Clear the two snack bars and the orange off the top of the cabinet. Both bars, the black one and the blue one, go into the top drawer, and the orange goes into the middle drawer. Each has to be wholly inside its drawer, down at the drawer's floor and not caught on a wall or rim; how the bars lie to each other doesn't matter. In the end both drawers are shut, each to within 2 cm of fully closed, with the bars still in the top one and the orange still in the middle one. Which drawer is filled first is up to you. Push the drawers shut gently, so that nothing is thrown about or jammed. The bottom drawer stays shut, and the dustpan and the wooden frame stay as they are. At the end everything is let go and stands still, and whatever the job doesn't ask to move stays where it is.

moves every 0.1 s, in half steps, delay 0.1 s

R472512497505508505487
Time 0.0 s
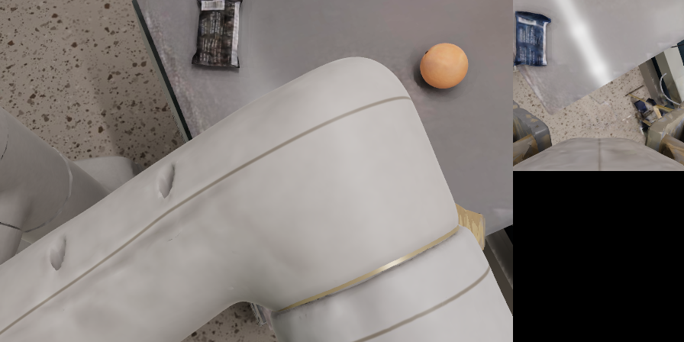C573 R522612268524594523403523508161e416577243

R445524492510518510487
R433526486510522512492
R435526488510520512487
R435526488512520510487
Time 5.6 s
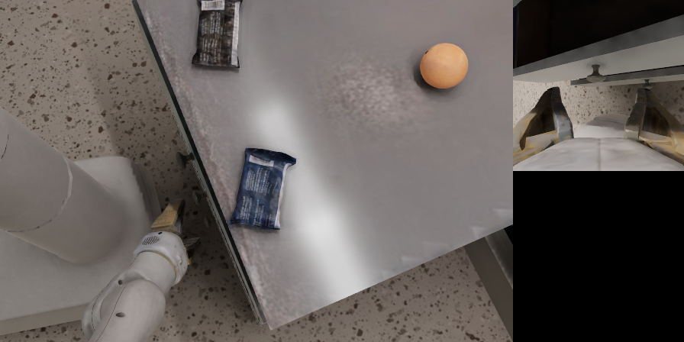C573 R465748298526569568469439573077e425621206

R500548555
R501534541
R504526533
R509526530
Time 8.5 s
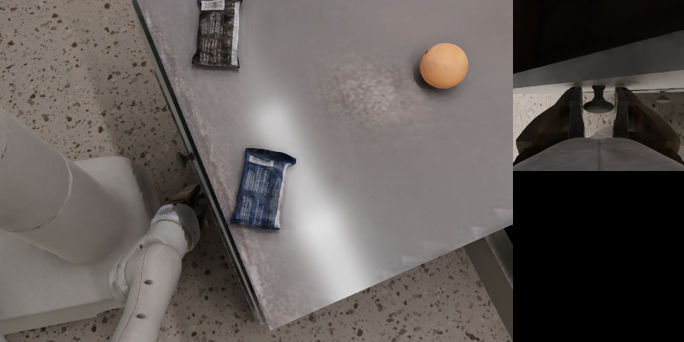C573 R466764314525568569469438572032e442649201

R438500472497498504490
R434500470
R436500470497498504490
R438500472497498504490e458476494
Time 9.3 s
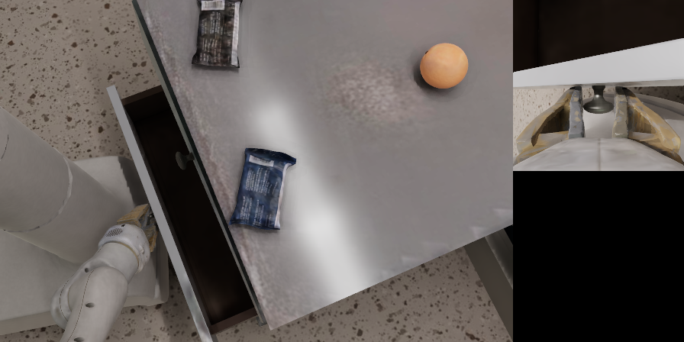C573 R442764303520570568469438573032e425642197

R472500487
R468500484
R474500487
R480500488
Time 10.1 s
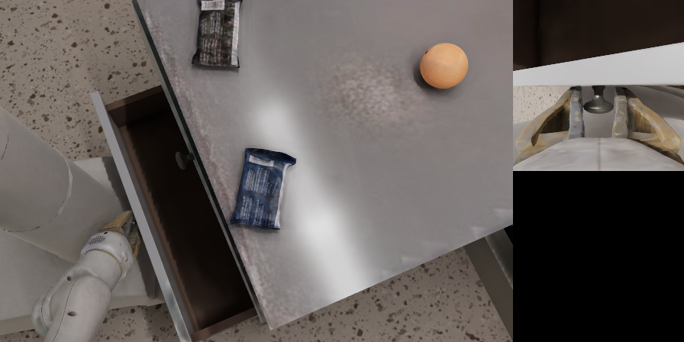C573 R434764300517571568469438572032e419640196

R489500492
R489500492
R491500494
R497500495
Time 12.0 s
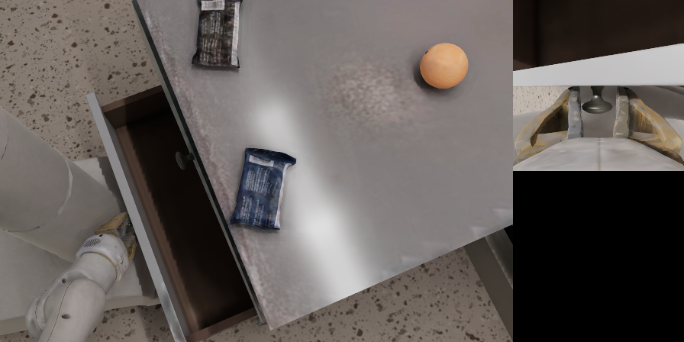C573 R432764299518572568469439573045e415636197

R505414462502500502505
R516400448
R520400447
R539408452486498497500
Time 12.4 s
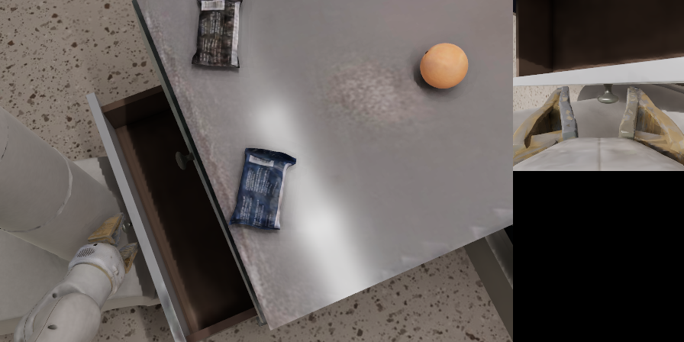C573 R434747292517571569470437572059e407614208

R559416456476496496500
R570420470472492495500
R576426473469492494500
R566416484472492495500
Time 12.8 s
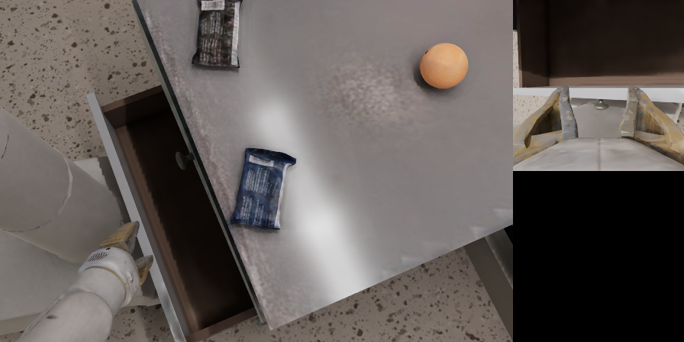C573 R447731284517580558468449580059e401589230

R557406490478492496500
R539396497485494493506
R526390505491496492506
R519390508493498495507
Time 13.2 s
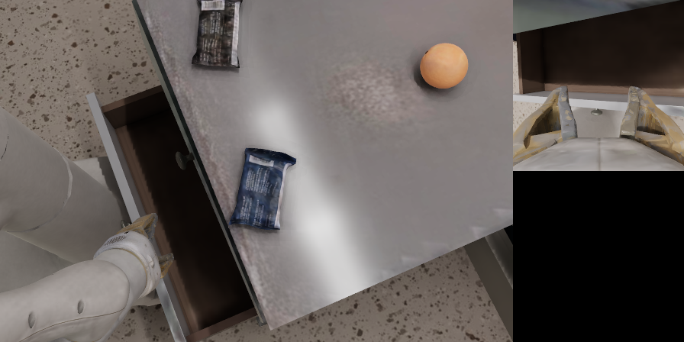C573 R458711283517586548465460584062e391575249

R518388511493498495500
R516388511493498493506
R516390511495500493500
R514392511495502495506
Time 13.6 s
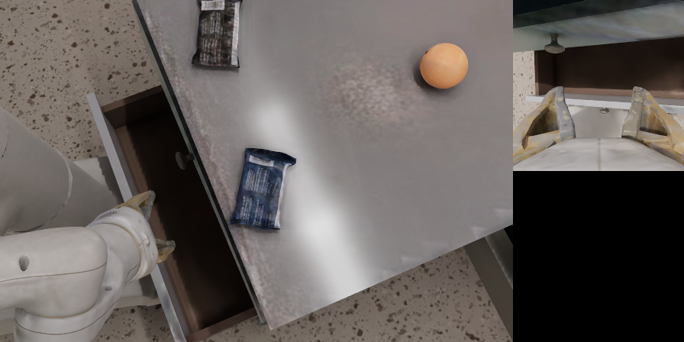C573 R461687285519587545463464586070e370575257

R515392509494502497500
R514392511494500497506
R514394511496500497500
R514396511496500497506
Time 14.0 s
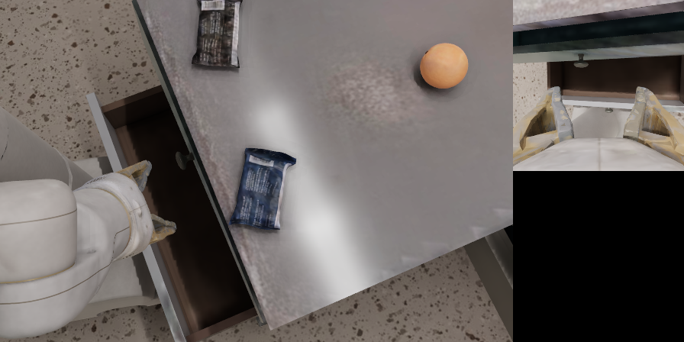C573 R464667288521588542462468587076e360576262

R516396511494500497500
R535406521494502497506
R554418528494502497500
R561456531496498499500
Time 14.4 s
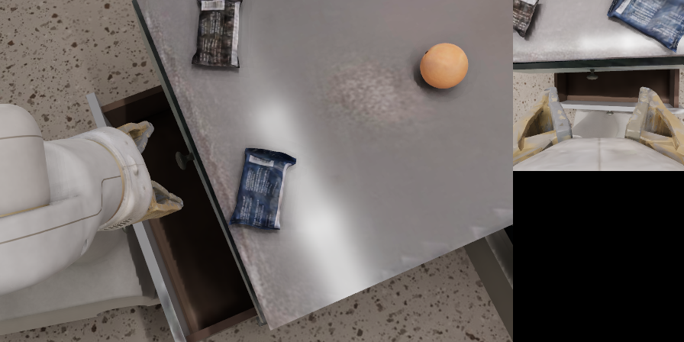C573 R471642291525589538463473589084e360576263

R564486530498498500500
R562498530498498500500
R537502519
R537506519
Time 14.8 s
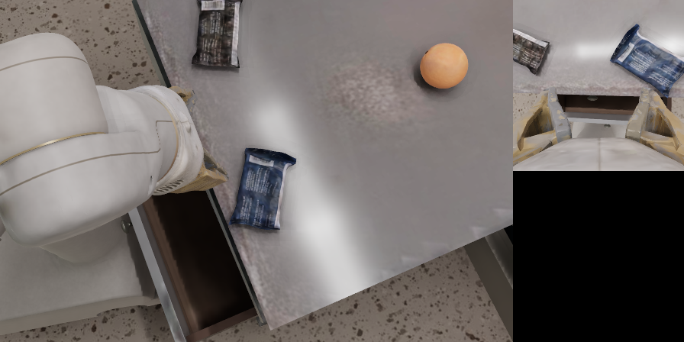C573 R484636297527589536461476589084e373574257

R555506522498500502500
R563508532496500501500
R539510521
R539510521498498502505
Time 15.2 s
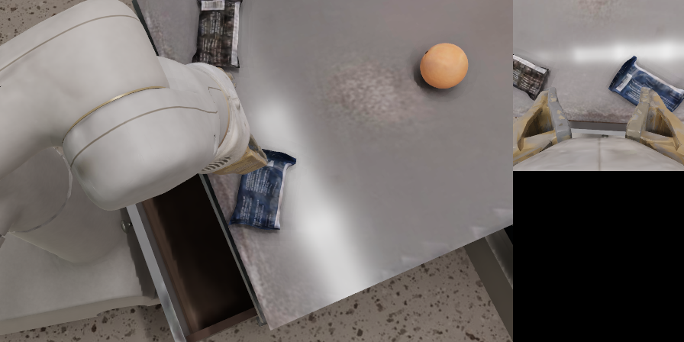C573 R494636301529590534462478590084e385574253

R555508524498500500505
R563510534498498502500
R539510521
R539510521
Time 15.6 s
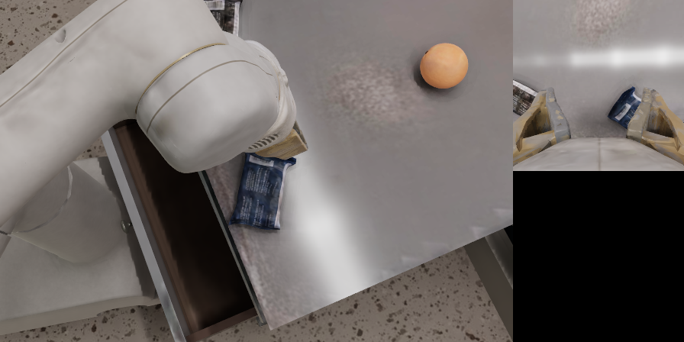C573 R505635306530590532462480590089e398575249

R555508522496498499500
R564512530
R539512521
R539512519498500502500
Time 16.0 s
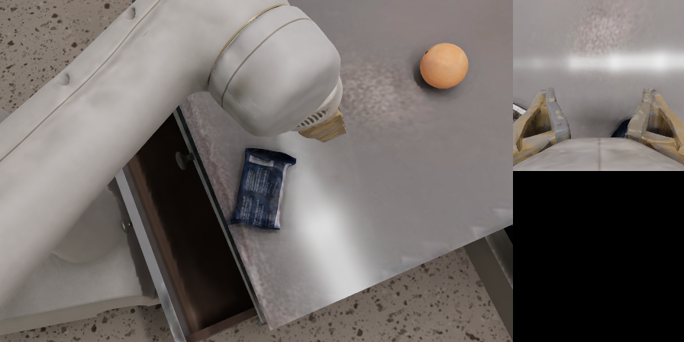C573 R516635311531590531461482590089e411576247

R555508522
R563510532496498501500
R539512521
R539512521498500502505
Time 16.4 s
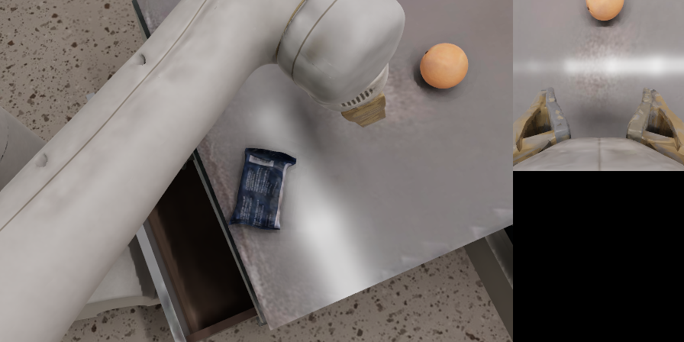C573 R527635315532590529461484591089e424578247

R555508522496502501505
R563512532496498501500
R541512522
R539516519
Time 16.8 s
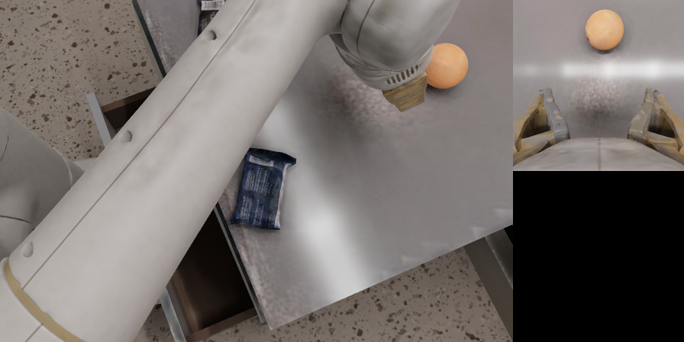C573 R537634320533590528461487591093e437580250

R555516524498500502500
R560520529496500501500
R539518521
R531520518
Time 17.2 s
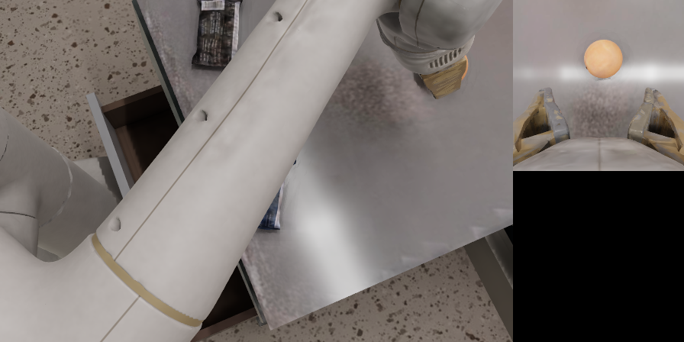C573 R547635323534590526461488591093e447582253

R532520514
R528520515
R522518512
R519518509
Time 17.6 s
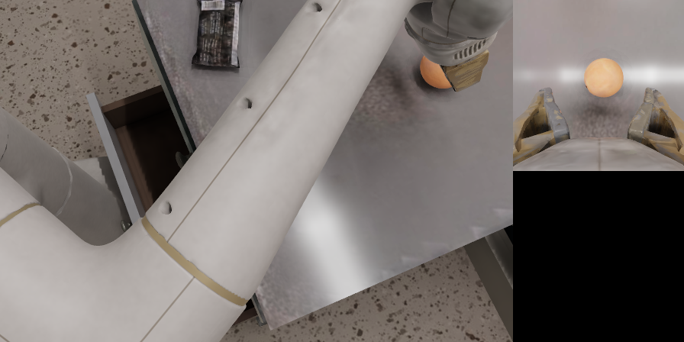C573 R554636327534590526461488591093e453584255

R515516507
R511514506
R507514505
R507514505
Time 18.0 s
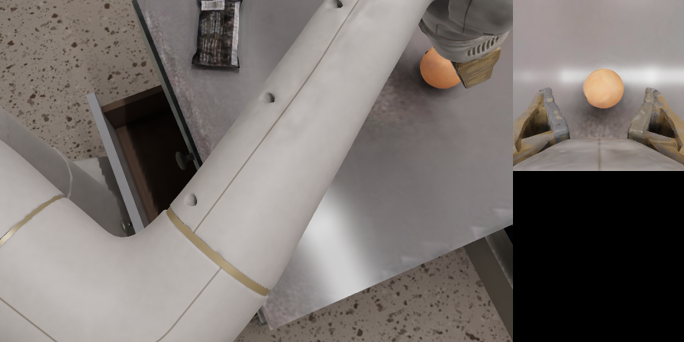C573 R557637328534590526461488591093e457585257

R508512503
R506512503
R506512503
R504512503
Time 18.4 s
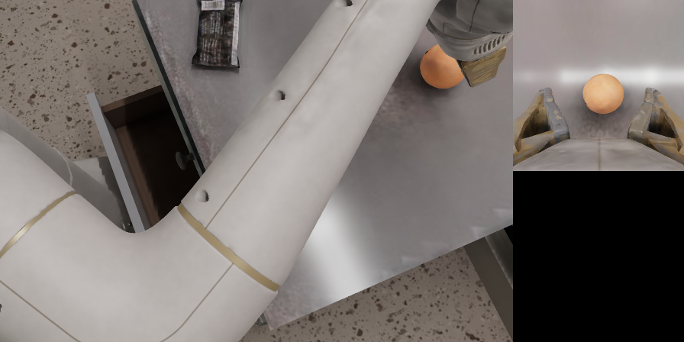C573 R559638329534590526461488591093e459586258

R500512502
R498510502
R498510502
R498510500
R498510500
R498508500
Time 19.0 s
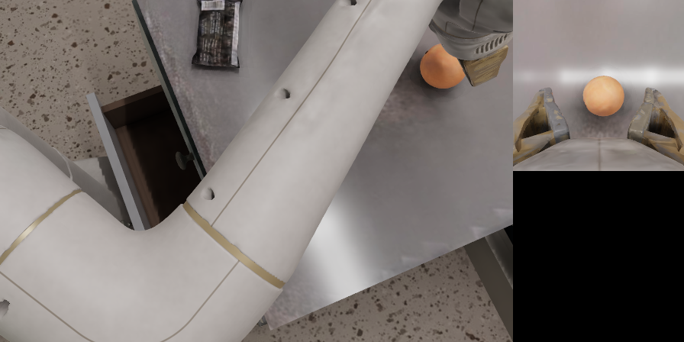C573 R560639329534590526461488591093e460586258

R498504500
hold
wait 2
R500528502
R500554502
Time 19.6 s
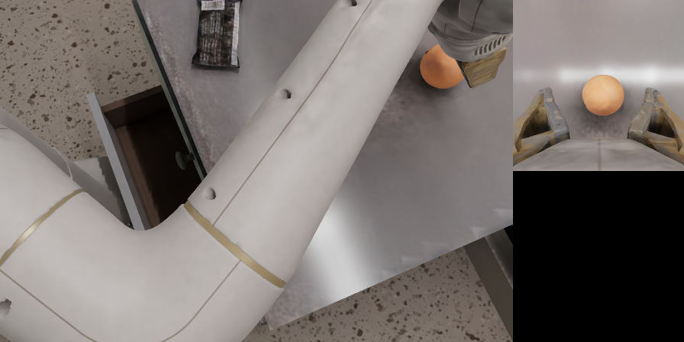C573 R559640329533591526461488591093e460586258

R498562500
R498558498
R498544498
R498532498
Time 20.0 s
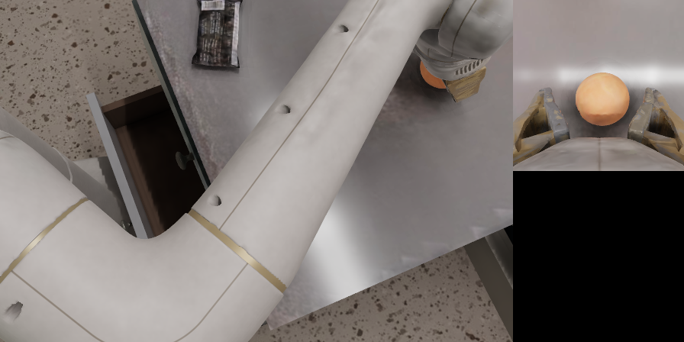C573 R559651330533591526461488591093e460587257

R500514498502500500460
R500504498502500500460
R500500498500500500460
R500498500500500500460
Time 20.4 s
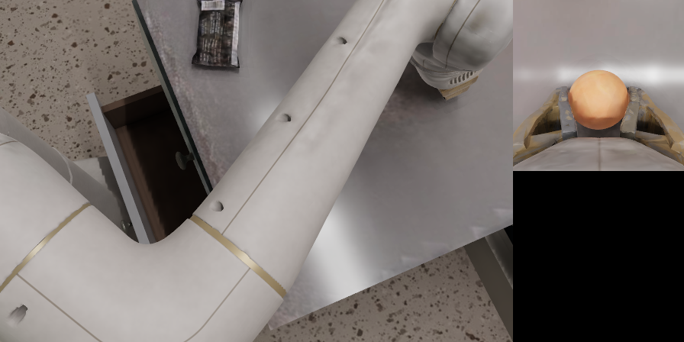C573 R559655329533591526461488591060e460588256

R500498500500500500460
R502498500500500500460
R502498500500500500460
R500482500
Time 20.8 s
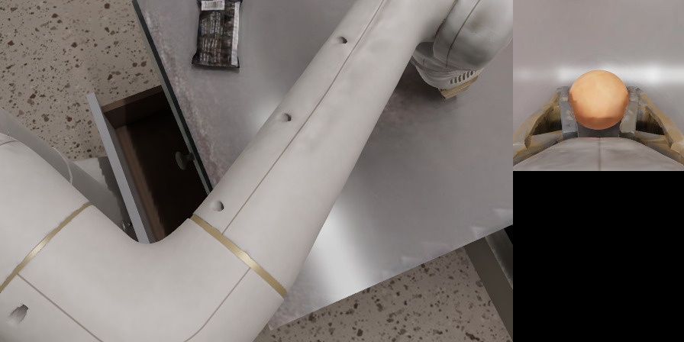C573 R559655329533591526461488591058e460588257

R500466500
R502442502
R500428502
R500452502
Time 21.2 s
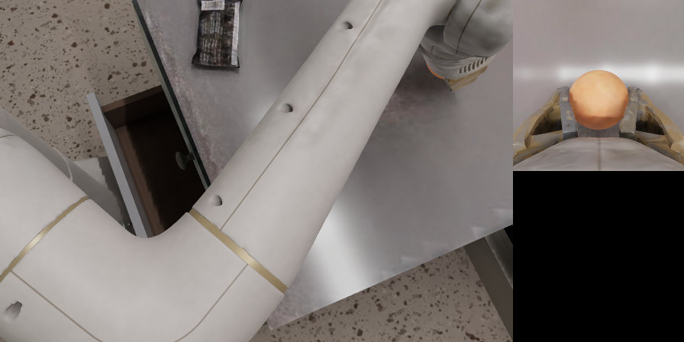C573 R559649329532591526461488591058e460587257

R502482502
hold
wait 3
R474498485
R447498470502500500490
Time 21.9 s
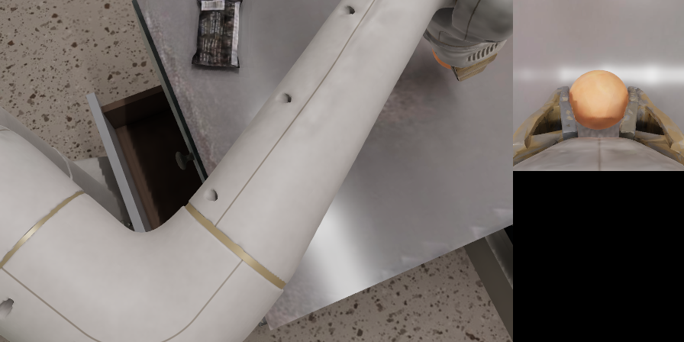C573 R558643329533591526461488591058e458586257

R436494462504502499490
R460494474
R460494474
R444498472502500500490
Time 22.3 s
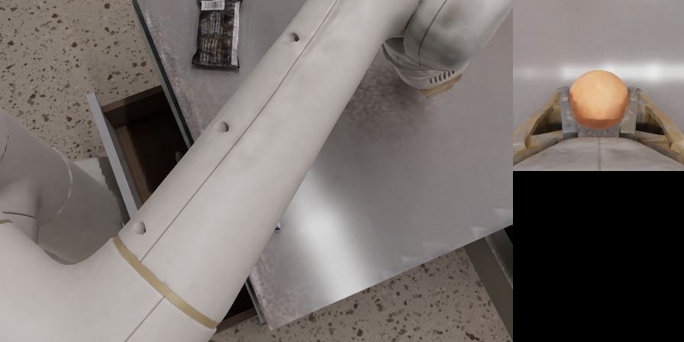C573 R548643324533590528461486591058e447583252

R436494462504500501490
R460494474
R460494474
R444498472502500500490
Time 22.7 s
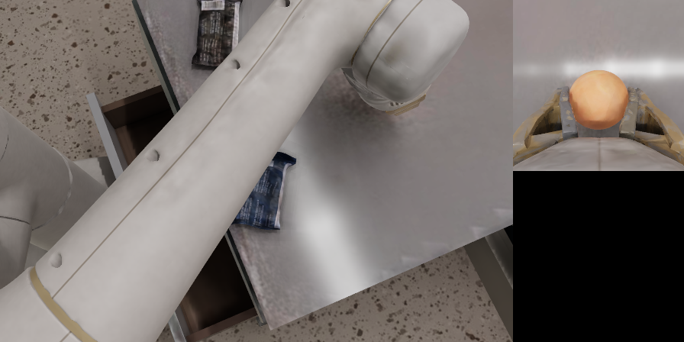C573 R538643318532590529461484591058e436580248

R438494462
R460494474
R460494476502500500490
R444498472
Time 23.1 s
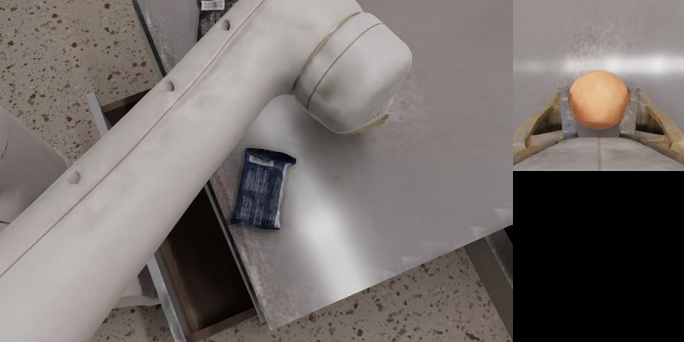C573 R529642313532590530461483591058e425578246

R438496460502502500490
R460496476
R460496476502502500490
R444498472
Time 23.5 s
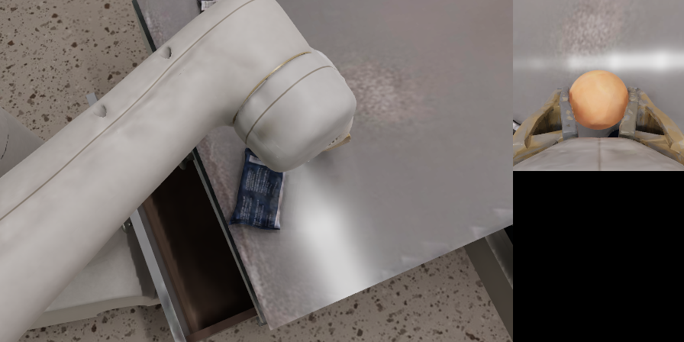C573 R517642307530590532461481590058e411576246

R438496460502502498490
R460496476
R460496474
R446498472502500500490
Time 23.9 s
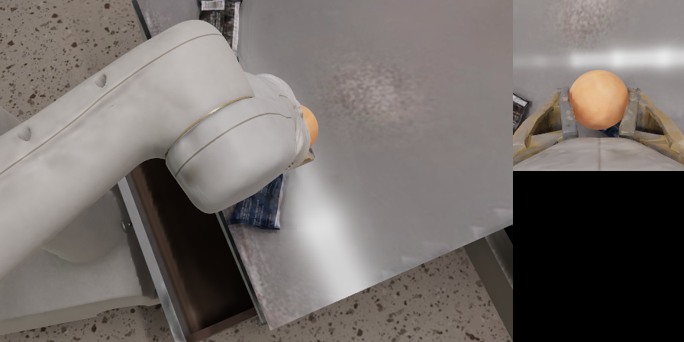C573 R507642302530589534461479590058e397575249

R438496462502502500490
R460496474
R460496474502502500490
R445500470
